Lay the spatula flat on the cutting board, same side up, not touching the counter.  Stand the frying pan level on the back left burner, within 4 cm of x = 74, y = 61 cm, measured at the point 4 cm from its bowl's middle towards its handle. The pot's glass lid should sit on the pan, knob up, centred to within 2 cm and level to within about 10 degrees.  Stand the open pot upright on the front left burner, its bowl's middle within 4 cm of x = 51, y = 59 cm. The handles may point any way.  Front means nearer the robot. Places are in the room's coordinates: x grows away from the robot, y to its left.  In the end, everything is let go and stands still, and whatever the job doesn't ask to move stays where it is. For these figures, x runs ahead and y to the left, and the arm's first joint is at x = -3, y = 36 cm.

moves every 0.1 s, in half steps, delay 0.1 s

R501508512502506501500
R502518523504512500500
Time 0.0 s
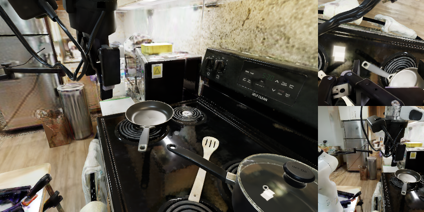C526 R468534337483596521445473579088e363467295

R504534549507524499495
R505548570510534498495
R503540562507530499500
R502542564509532500500
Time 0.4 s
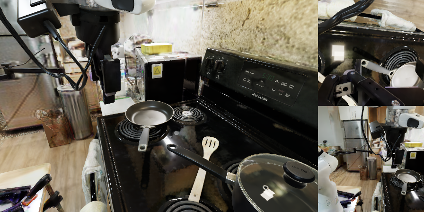C526 R469538343485596525453471583083e363467295

R503544569512536499500
R504538560510534498500
R501544565510536498492
R501546570513538497492
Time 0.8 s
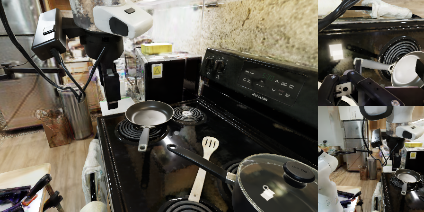C526 R470545352489595531467467588082e363467296

R501538561511534496494
R499542564510536498500
R501544570512538499500
R500540563510534498500
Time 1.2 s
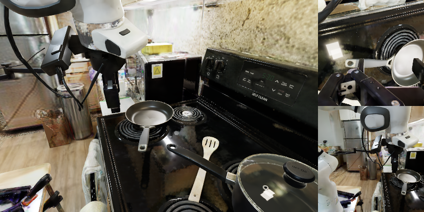C526 R471552362495593536482463591075e362466297

R501546565510534498492
R503550571512538499492
R504548564510534498494
R504554567509536500500
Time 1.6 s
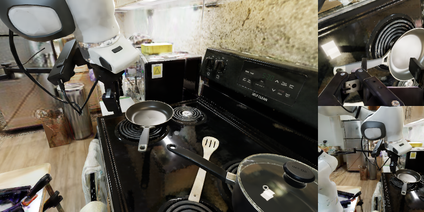C526 R471559371503591541497459591067e363466299

R506558568511538501500
R506550559511534501500
R506554559511536501494
R509554558509536500494
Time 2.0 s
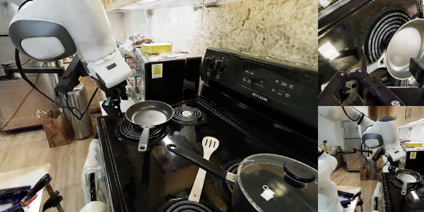C526 R471567380510589545512454588067e366465301

R507550553509534500500
R505546547508530502500
R507540539506528501500
R508534533506524501500
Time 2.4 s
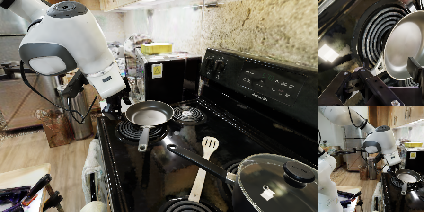C526 R471574388517587546525451583061e371464305

R505528530504520500500
R505524525504518500500
R504516520504514500500
R504514518504512500500
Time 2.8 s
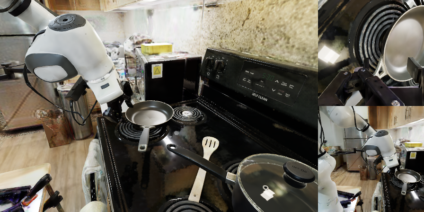C526 R472578391521586546533449580061e376464308

R504514518504512500500
R504514518504514497500
R505514521504512497500
R503512517503510499500
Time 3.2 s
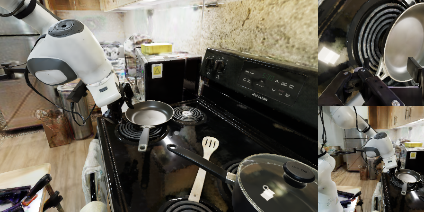C526 R472580393523585547536448577061e378464310

R503508513503506499500
R506502510
R506498510
R506498510
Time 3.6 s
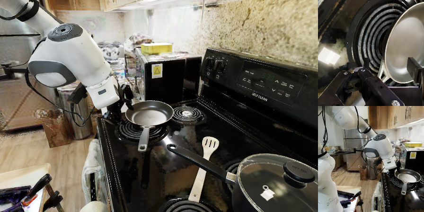C526 R472581394524585546538448576061e379463311

R506498510
R504498509
R505498507
R504500504
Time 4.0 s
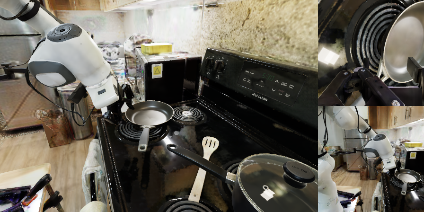C526 R472581394525585547539447575061e380463311

hold
hold
hold
hold
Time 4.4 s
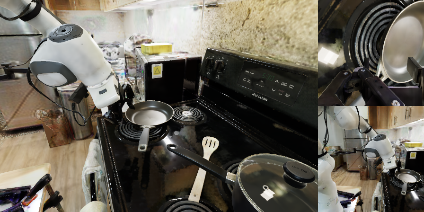C526 R472581395525585547539447575061e380464312

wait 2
R506520510500502500491
R514542521500502500491
R521562530499502502484
R529576537499500502491
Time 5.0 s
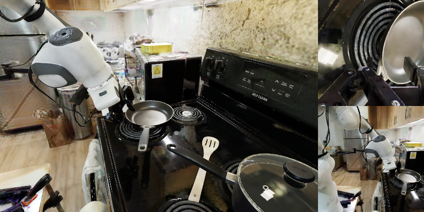C526 R473583396526584547539446575051e383464314

R532572534499500502486
R535566533497500501493
R532548525498500499495
R528534521
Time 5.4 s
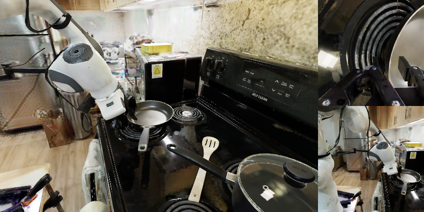C526 R475594401525585547540447575035e393466323

R522520513
R518510509
R515502505
R512498504
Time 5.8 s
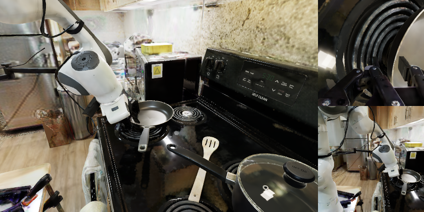C526 R476598403524585547540447575036e398467327

R511498501
R509498500
R509496500501502498465
R510496498501502498465
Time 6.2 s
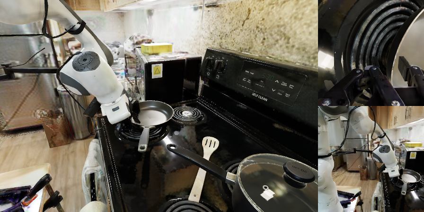C526 R477598404525585547539447575034e398468328

R510496498500502500468
R508496497500500500477
R507496499500500500487
R504500497
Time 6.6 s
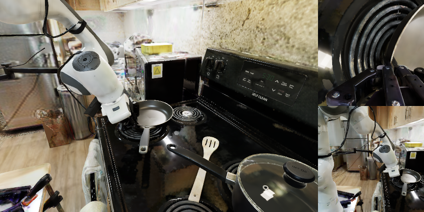C526 R477598404525585547540447575004e399468328

hold
hold
hold
hold
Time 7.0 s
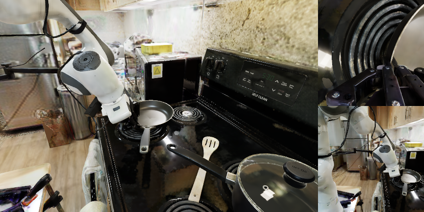C526 R478598403525585547539447575005e399468328

hold
hold
R497488501
R497476501
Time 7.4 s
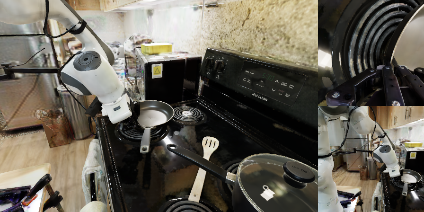C526 R478598403525585547540447575005e399468328

R496456500
R493438501
R489428499
R487422498505500498496
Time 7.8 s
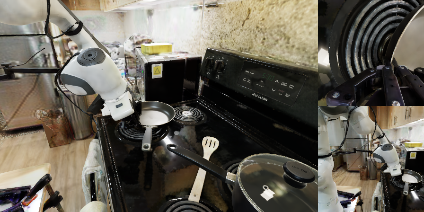C526 R479596404524586544540449576005e398467327

R486432497506500496496
R487444496506500496496
R487456494505498498496
R490462497505498498496
